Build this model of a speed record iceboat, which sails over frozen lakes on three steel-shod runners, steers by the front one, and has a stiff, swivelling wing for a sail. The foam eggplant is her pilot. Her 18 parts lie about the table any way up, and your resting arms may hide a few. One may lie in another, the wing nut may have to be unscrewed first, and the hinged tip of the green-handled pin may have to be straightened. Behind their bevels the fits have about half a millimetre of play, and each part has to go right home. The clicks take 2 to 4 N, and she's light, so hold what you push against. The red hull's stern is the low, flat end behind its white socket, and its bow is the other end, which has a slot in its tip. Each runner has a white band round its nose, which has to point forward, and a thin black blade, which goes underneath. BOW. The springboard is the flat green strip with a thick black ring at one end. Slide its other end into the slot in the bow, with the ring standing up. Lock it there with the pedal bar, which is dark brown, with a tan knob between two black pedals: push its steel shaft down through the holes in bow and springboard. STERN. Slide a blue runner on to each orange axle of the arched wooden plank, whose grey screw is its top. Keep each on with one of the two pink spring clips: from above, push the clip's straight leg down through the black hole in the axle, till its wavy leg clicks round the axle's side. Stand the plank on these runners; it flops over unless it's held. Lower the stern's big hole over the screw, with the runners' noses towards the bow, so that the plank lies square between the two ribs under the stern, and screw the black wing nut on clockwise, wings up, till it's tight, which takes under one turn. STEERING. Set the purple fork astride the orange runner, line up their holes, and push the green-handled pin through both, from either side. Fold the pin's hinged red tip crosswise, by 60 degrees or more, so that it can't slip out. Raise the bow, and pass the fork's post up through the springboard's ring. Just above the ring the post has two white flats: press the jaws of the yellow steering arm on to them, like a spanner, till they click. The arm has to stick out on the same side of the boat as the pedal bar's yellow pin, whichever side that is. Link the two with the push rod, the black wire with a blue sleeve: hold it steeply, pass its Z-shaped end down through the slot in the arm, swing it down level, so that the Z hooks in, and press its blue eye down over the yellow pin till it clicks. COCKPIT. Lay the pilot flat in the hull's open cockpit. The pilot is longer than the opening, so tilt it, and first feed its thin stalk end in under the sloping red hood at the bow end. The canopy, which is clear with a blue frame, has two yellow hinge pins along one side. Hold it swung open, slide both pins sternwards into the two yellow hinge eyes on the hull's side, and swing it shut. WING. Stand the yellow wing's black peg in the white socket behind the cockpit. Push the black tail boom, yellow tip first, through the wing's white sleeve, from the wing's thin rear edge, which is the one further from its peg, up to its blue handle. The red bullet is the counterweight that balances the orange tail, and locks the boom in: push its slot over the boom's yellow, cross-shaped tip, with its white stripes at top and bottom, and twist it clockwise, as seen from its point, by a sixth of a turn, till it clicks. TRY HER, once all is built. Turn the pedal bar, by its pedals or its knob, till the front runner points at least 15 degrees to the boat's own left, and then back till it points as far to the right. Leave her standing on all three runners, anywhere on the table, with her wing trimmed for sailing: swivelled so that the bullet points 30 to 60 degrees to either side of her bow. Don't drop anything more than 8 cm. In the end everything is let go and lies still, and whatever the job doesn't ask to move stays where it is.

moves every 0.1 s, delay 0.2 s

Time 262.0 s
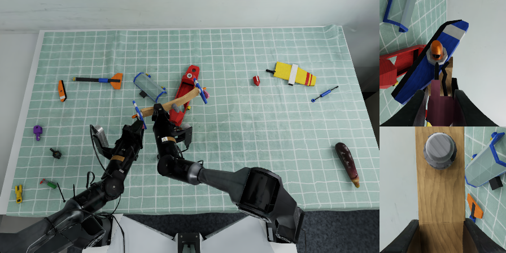C569 R473690340476531592499595468030 L462682323526534590501406535020

L500500501
L499501502
L498502504
L497502505
L497502505
L497502505
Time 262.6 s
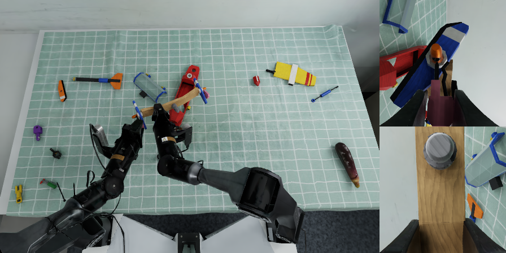C569 R473690340476531592499595468030 L462683324525534591501406535020

L498502503
L499501502
L499500500
hold
